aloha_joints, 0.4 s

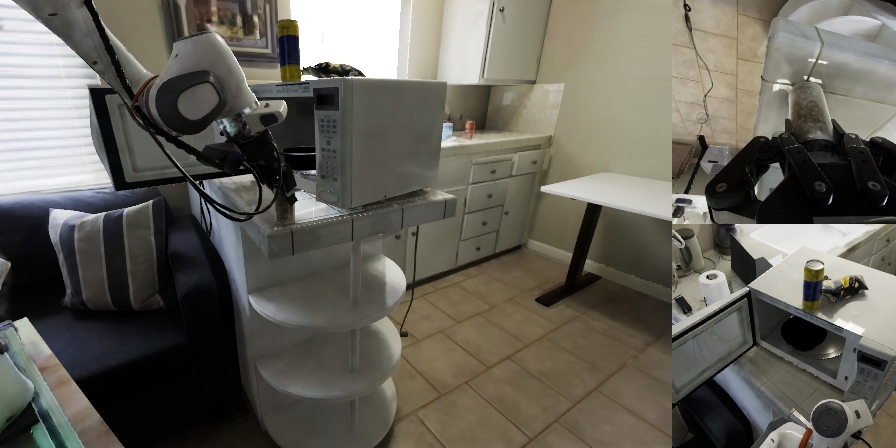R joints -7 -7 -3 -146 -5 167 3, 548 -91 60, 44 -7 -89, 16 99 0, 44. Camera 59 -628 271, 73 58 -36, 62 -78 -1
[-0.116, -0.123, -0.058, -2.557, -0.083, 2.911, 0.055, 0.50]

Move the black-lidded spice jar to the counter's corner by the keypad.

[-0.118, -0.100, -0.069, -2.568, -0.081, 2.970, 0.045, 0.05]
